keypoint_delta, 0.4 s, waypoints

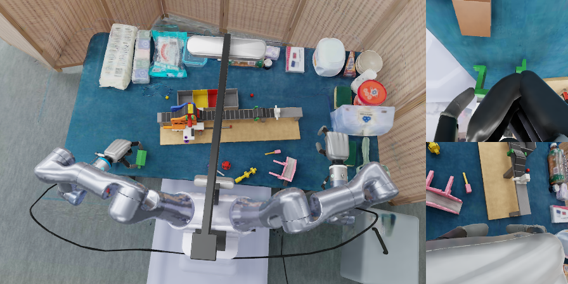R 410 1122 350, -43 79 43, 10 -43 90, 27, tips -11 99 118, -23 129 134, -28 81 85, -45 82 78, -63 85 73. L -318 1249 310, 65 74 -18, 24 3 97, 63, tips -2 82 133, 13 139 149, 16 84 79, 34 89 74, 51 87 66. Camera 1304, 0 96 29, 100 0 0

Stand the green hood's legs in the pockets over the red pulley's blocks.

R500500500500503494501497506t500500500i500500500 L538424532489499458510502545m500500500
